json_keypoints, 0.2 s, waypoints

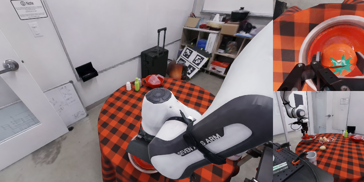R 521 247 114, 1 3 -100, 95 32 2, 60. Camera 366 445 674, 59 -51 -63, -69 -73 -5
{"arm": {"points": [519.4, 243.6, 233.4, 483.3, 234.2, 112.6, 558.9, 260.1, 114.4]}}

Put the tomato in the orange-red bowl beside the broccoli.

{"arm": {"points": [533.3, 259.9, 186.0, 513.7, 254.6, 66.0, 551.8, 266.6, 65.9]}}
